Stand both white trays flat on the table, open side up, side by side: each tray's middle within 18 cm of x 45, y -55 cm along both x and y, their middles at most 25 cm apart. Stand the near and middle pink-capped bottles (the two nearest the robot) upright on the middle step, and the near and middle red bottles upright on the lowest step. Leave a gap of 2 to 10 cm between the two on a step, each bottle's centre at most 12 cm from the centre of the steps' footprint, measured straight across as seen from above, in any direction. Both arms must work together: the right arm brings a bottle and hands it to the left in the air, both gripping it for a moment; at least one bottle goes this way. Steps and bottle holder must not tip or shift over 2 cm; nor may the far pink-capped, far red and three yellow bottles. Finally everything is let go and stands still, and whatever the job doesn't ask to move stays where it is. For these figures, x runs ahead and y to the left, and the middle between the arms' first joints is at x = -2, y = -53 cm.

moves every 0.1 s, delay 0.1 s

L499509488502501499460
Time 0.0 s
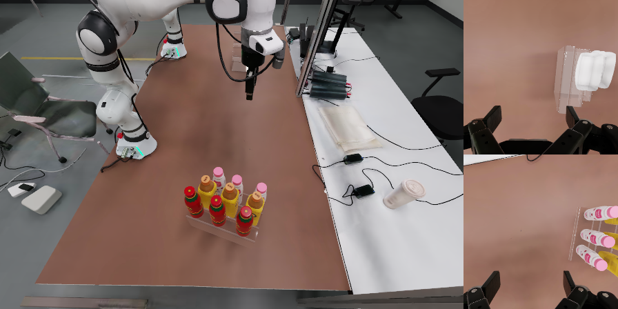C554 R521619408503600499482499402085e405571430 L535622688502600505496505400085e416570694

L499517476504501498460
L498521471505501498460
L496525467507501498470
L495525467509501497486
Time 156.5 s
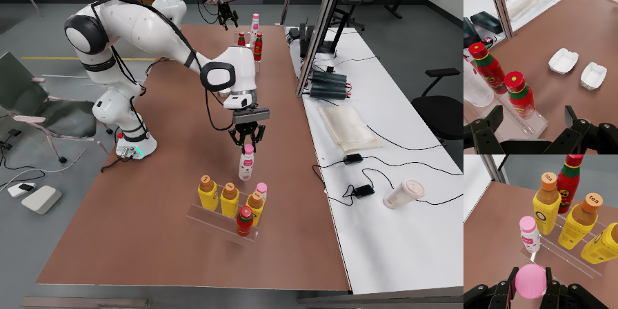C554 R520657370514585449404498471040e398569428 L502660645540571443418500443081e386580746

R509497537501482498490 L482485478499504500500
R509497539500481498490 L482484476498504500500
R509497541500480498490 L482484474498505500500
R508498536500482498490 L484485477498504500500
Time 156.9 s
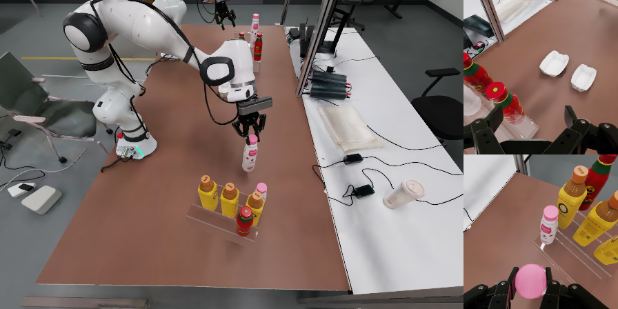C554 R525655381523585453412498453040e396568430 L497656637538572442416501446081e385579745

R508497539501481498490 L484485472498505500500
R508496541501480498490 L484485467498506500500
R506497535500482498490 L487487469498506500500
R506496538500481498490 L489487464498506501500
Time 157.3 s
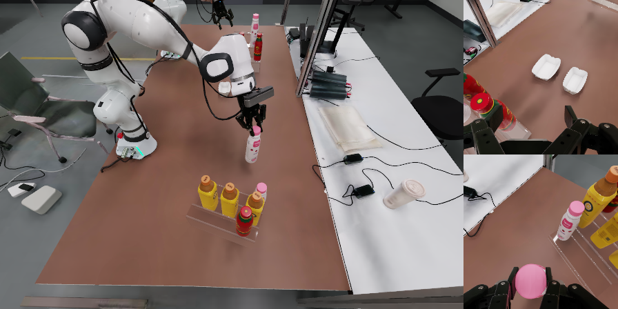C554 R529654393531586459422498437040e394568431 L493653630536572440414501449081e386579744

R506496542500480498490 L493487462498507501500
R504497536501483498490 L497487466498506501500
R504496539501482497490 L502489463499506501500
R504495542501480497490 L506491460499506501500
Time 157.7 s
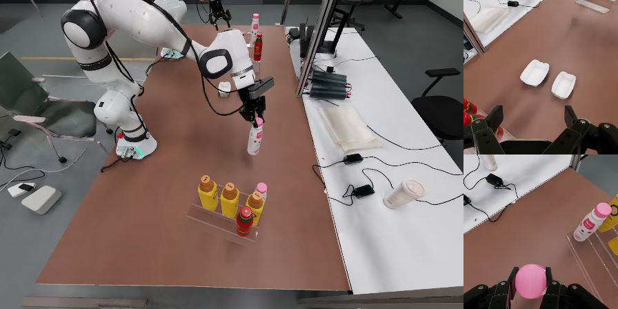C554 R532653404538586466435498424040e393568432 L488651621532571437411501455081e390579744

R503496535501483497490 L509495466500504501500
R502496538500482498490 L513499462500504501500
R502495541500480498490 L517502459501505501500
R501496535501483497490 L518502464501504501500
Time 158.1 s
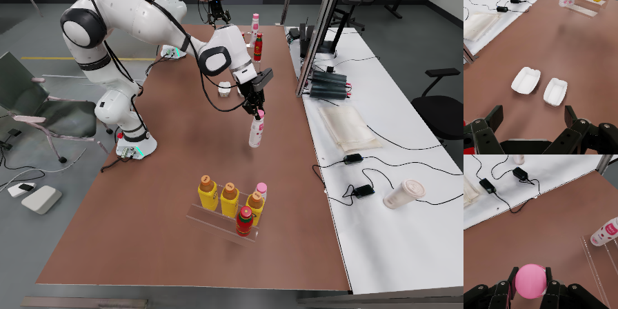C554 R534652415544586474451498413040e391567434 L486649612528570434408500461081e397578742

R501495538501482497490 L522503460501504500500
R500495541501480497490 L524503458501505499500
R499496534500483497490 L523503464501504499500
R498495537500482497490 L525503461501505498500
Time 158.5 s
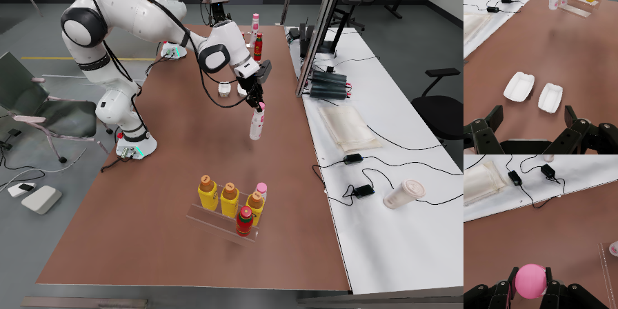C554 R536651427548586484469499405040e390567435 L488650602523571433406498466081e406577736

R498494540501481497490 L526504459501506498500
R498495534501484497490 L525503465500505497500
R497494536501483497490 L525503462500505497500
R497494539500481497490 L526503460501505497500
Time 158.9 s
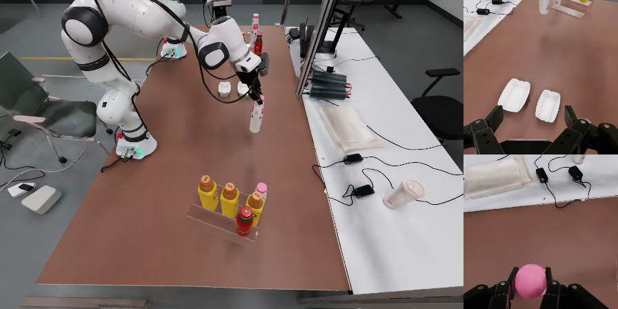C554 R536650439550586494488499401040e390567435 L491651592518571432404497471081e415577729

R497495532501484497490 L524502466501504497500
R497494535501483497490 L525502463501505497500
R496493538501482497490 L525502461501506496500
R497494531501485497490 L522502467501505497500
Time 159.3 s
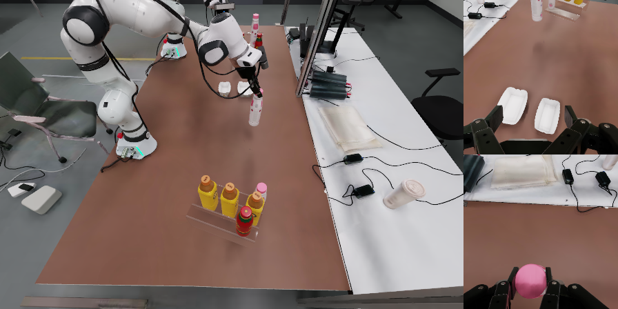C554 R535649450550587504508500400040e389567436 L495652583515570430403497476081e423579722

R497493534501484497490 L522502464502505497500
R496492537500482497490 L521501462502506497500
R497493530500485497490 L519500468502505497500
R496492534501484498490 L519500464501506498500
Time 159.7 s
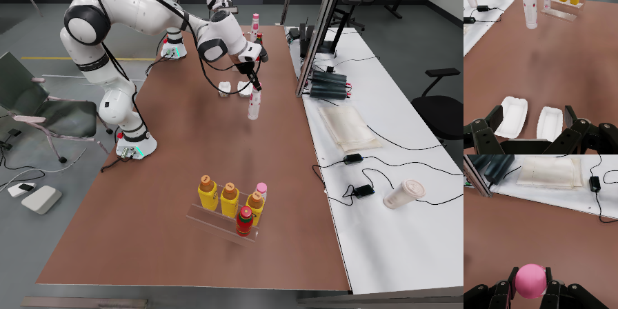C554 R534648462549586514527500404040e389567437 L498654573512570430402498481081e430581714

R494492537501483498490 L519501462501507498500
R495493531501485499490 L517501467500506499500
R494493534501484499490 L517501463499507499500
R493493537501483499490 L516501460499508500500
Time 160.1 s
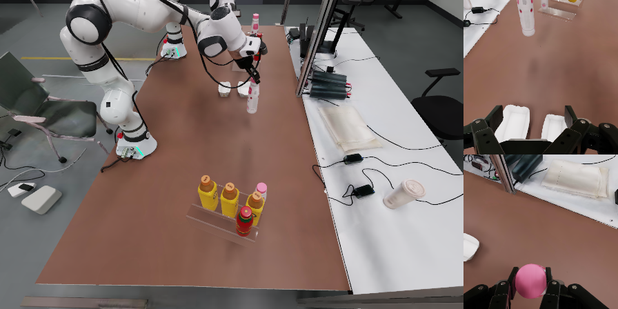C554 R532647472547586522542500409040e388567438 L502655566511572431401500484081e434582707

R495494531501486499490 L514502464498508500500
R494494534501485499490 L515502461498509501500
R494495537501483499490 L515504458498509501500
R496496532501485500490 L514504463498509500500
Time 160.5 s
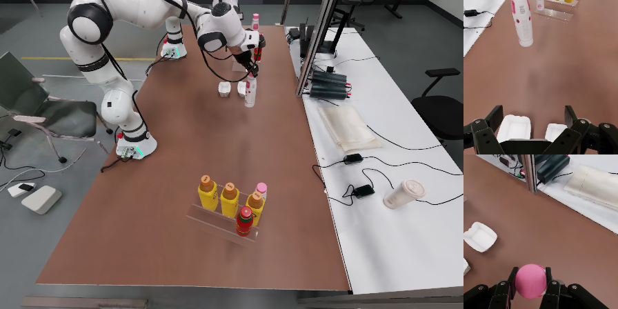C554 R529645484542585531560500420040e388567438 L505656556507572431401500489081e440587699

R495496535501484500490 L514504462498508500500
R495497538501483500490 L513504463498508499500
R498499533501486499490 L512504469498507499500
R497499536501485499490 L510503477499506498500
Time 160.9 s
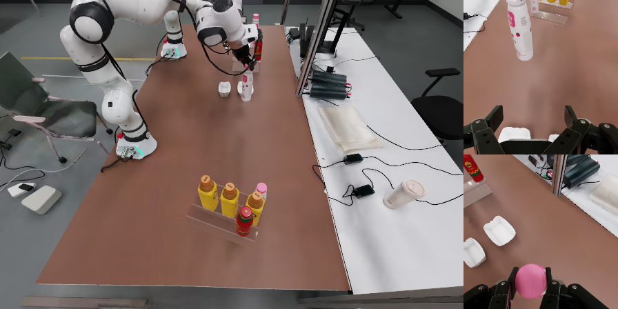C554 R524643495535585539575500433040e388567439 L508656547503572430400498494081e445592693

R496500538501483500490 L508502485499505498500
R497500534501485500490 L507502490499504498500
R496499536501485500490 L505501493500504498500
R495499538501484500490 L504502493500504497500
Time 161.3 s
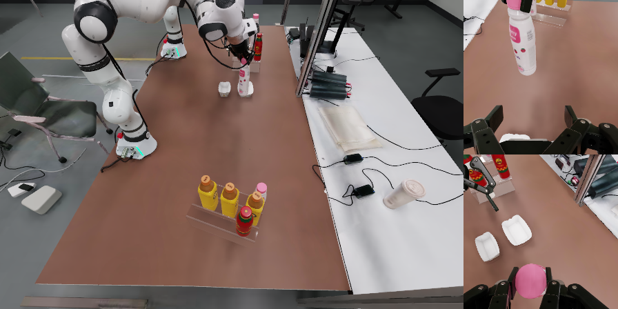C554 R520642506527586544586499449040e390567440 L509657544501571429400498496081e447595690

R496499534501486501490 L503502493500504497500
R494499536502485501490 L503502493500504497500
R495499534502486501490 L503502493500503498500
R496500532502487500490 L503502493500503498500
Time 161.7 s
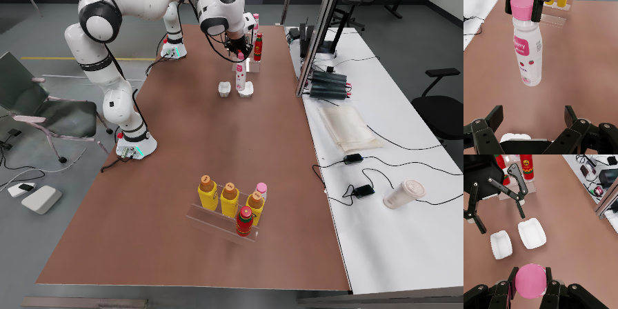C554 R515641516518586548594500465040e392568442 L509657544501571430400498496081e447595690

R499501525501491500490 L503502492499503498500
R501501521501493500490 L503502492499503498500
R501502517501494501490 L503502492499503498500
R502502515501495501490 L503502492499503498500
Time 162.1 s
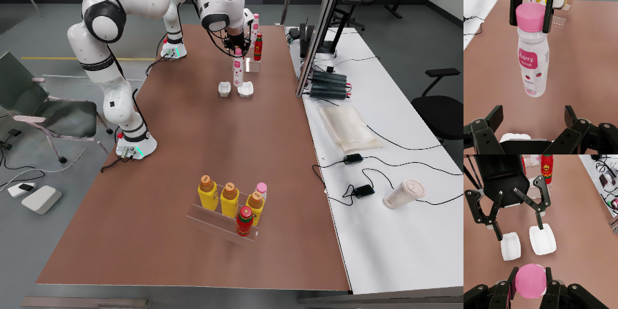C554 R511640524512586550597499478040e394568443 L509657544501571430400498496081e447595690

R503502513502496501490 L503502492499503498500
R504502512502497501490 L502501493500503498500
R504503511 L501501494
R504503510501498501490 L500500497
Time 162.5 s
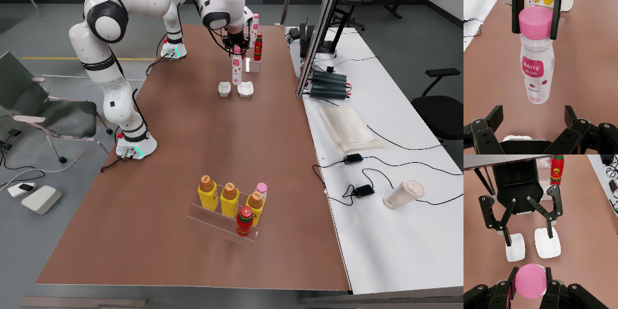C554 R509639528509585551599499484040e395569444 L510657543501571429400499498081e448596689

R504503511
R505503509501499501490
R507503506
R508503503
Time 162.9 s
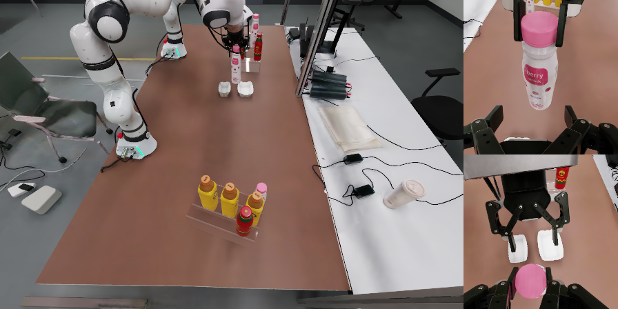C554 R508639530507585551599499488040e396569445 L510657542501571429400500499081e448596688

R508504501
R508504501
R508504501
R507503500
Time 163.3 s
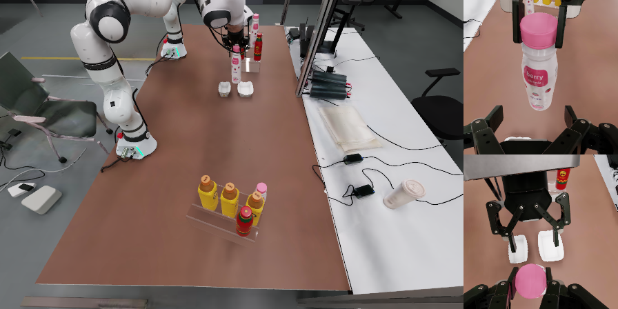C554 R508639531507585552599499488040e397569445 L510657542500571430400500499081e448596688

R507502500
R506502500
R506502500
R506502500
R506502500
R506502500
R506502500
R505501499
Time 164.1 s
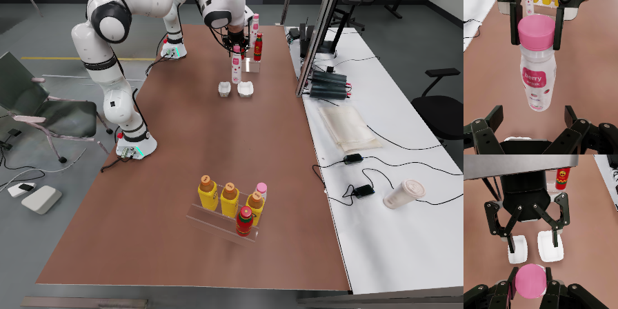C554 R509640531506585552599499488040e397570445 L510657542500571430400500499081e448596688

R504500499
R502500499
hold
hold
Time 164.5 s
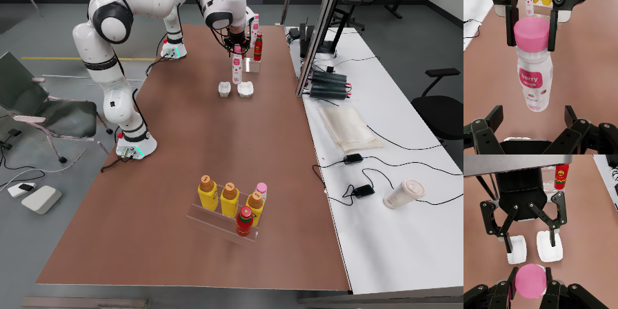C554 R510640531506585552599500488040e398570445 L510657542500571429400500499081e448596688

hold
L500500492
L500500483
L501500474
L501499469
L501499475
L502500476
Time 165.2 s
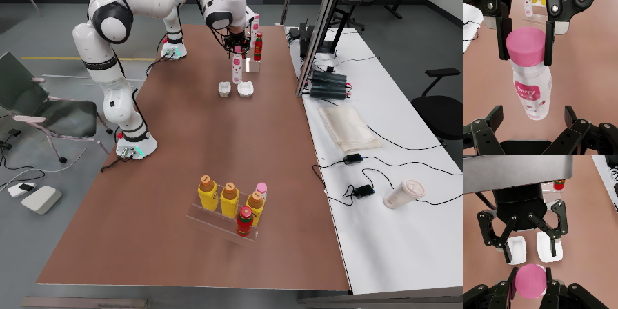C554 R510640531507585552599500487040e398570445 L510657536501572430400502501081e448597683

L503502479499498503500
L504504480498498503500
L504505484498497503500
L504506485498497503500
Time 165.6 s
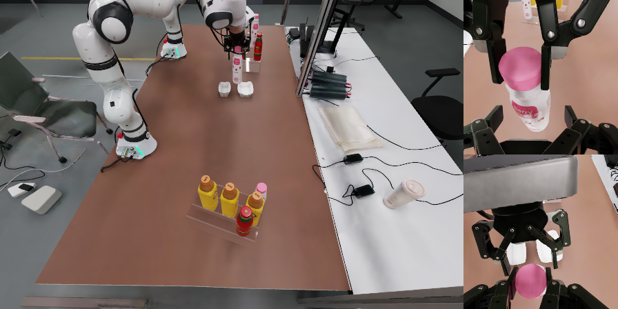C554 R510640531507585552599500487039e398570445 L509656531501572430400503502081e447598678

L504506486499497503500
L504505485499497503500
L503505485499498503500
L503506484499498503500
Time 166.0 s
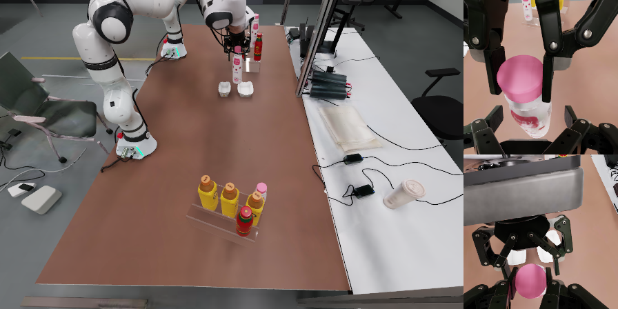C554 R510640531507585552599500487039e398570445 L509656528501571430400503501081e447599676

L504506486499498503500
L504507489499497503500
L504507492500497503500
L504508495500497503500
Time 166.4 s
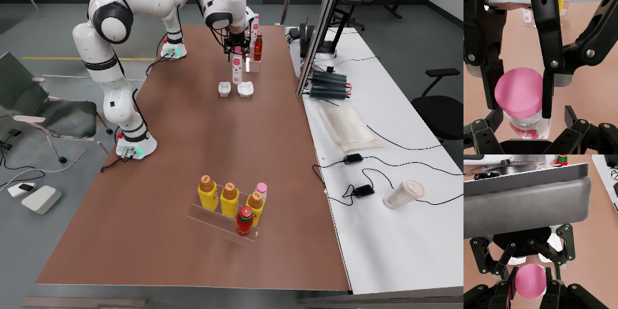C554 R510640531507585552599500486039e398570445 L509655526501571429400502502081e448601673

L504507496500497503500
L504507496500498503500
L503508496500498503500
L503508496499498502500
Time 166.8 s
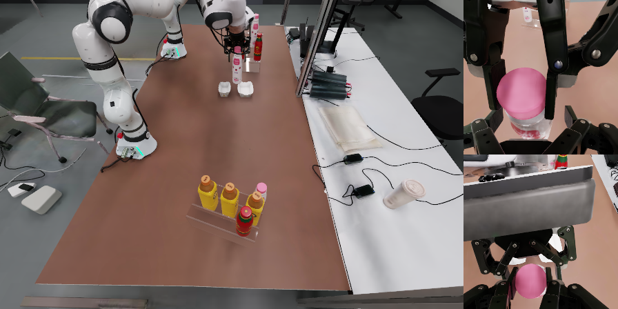C554 R510640531507585552599500486039e398570445 L510655526500571430400502501081e448601673

L503508495499498502500
L502507495499498502500
L502507495499498502500
L503507495499498502500
L503507495499498502500
L503507496499498502500
L503507496499498502460
L503507496499498502460
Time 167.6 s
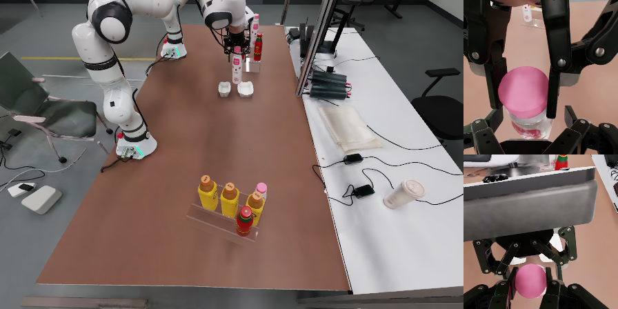C554 R510640531507585552599500486039e398570445 L510656526500571430400502501081e448601673

L503507496499498502460
L503507496499498502474
L502506495499498502484
R501498501 L503505496499498502484
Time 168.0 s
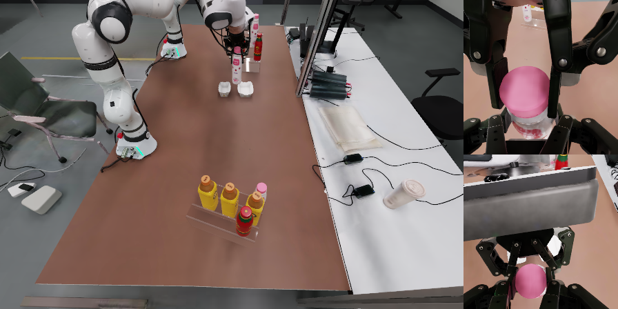C554 R510640531507585552599500486039e398570445 L510656525500571430400501501056e448601673

R501497502 L503504497500498501484
R501496503 L503503498
R501496504 L503503499
R501496504 L502503499
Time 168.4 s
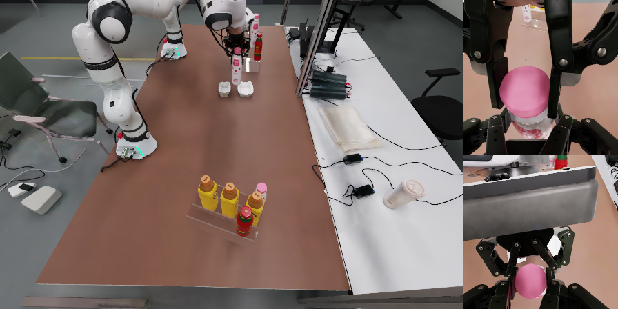C554 R510641530507585552599501486039e398570445 L510656525500571429400501501055e448602672

R501496504 L502503499
R500496504 L502503499
R500496504 L502503500
R500496504 L502503500
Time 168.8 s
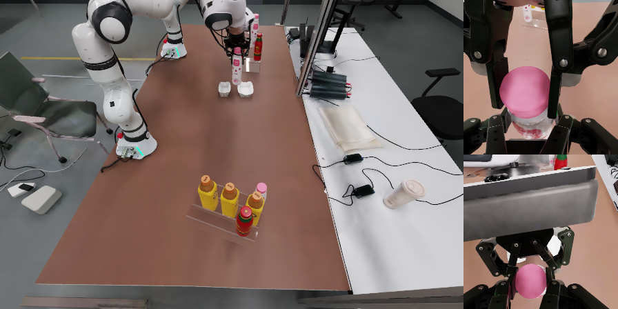C554 R510641530507585552599500486039e398570445 L510656525500571430400501501055e448602672

R500496504 L502503500
R500496504 L502503500
R500496504 L502503500
R500496504 L501503500
R500496504 L501503500
R500496504 L501503500
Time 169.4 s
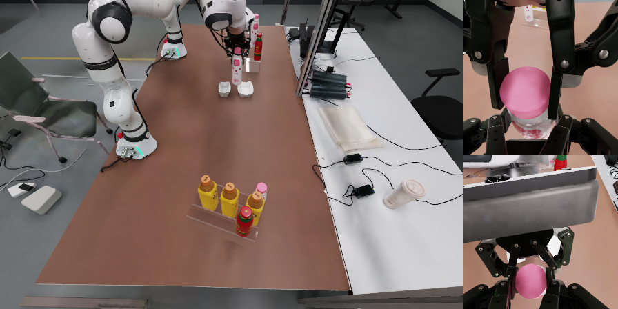C554 R510641530507585552599500486039e398570445 L510656524501571430400501500055e448602672

R499497504 L500503500
R499497504 L500504500
R499498504 L500505500
R499498504 L499505500
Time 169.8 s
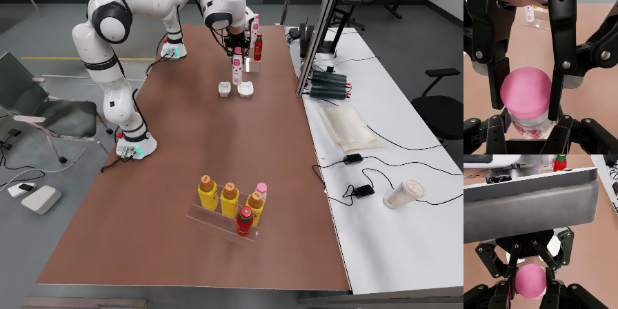C554 R510640530508585552599500486039e398570445 L510656524501571430400500499055e448602672

R499499504 L499505500
R498499504 L499505500
R498499504 L499505500
R498499504 L499505500
R498499504 L499505500
R498499504 L499505500
R498499504 L499506500
R498499504500499501522 L499506500
R498499504500499501522 L499506500
R498499503500499501522 L499506500
R498501502500499501518 L499505500
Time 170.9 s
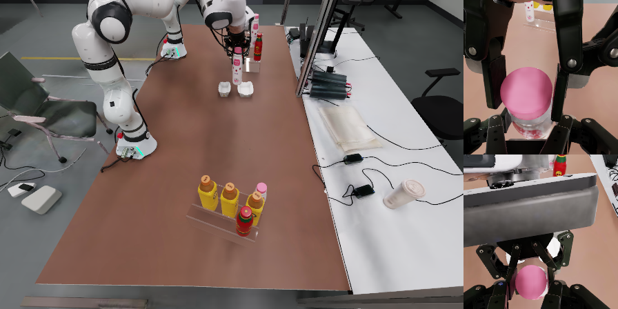C554 R511638532508585553599499487051e398570445 L510657525500571430400499499055e449603672

R498512493499501503500 L500496499
R499522486498501504500 L500486498498500497490
R500525483498502505500 L501479498498500496490
R500525483498502505500 L501477498498500496490
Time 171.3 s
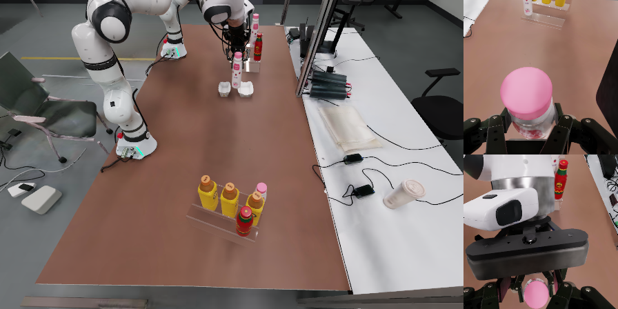C554 R510634535509584554599496488062e397570445 L510663525498572431400496499055e450606672

R500525483498502505500 L500478498498501496490
R500525483498502505500 L500478499498501496490
R500525483498502505500 L500478499498501496490
R500523484498501504500 L500478498498501496490
R501518488498501503500 L500478499498501496490
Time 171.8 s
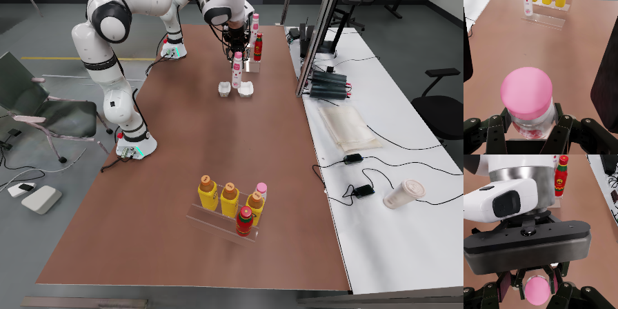C554 R510636534509584553599498487062e397570445 L510663525498572430400496499055e450606672

R501510494 L500478499498501496490
R500492490 L500478513498500496490
R498478484 L499478528498500496490
R498472480 L498478535498500496490
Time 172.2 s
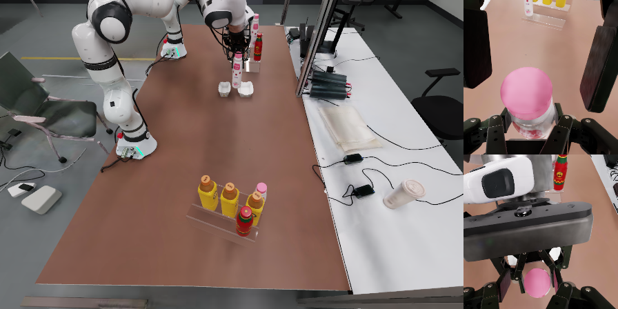C554 R510639531507585552599501486062e397570445 L511662525499571430400497498055e450605673

R497463475 L493478547499499496490
R496460473 L488479554501499495490
R495458472 L483479558501498495490
R496469478 L481482547502499495490
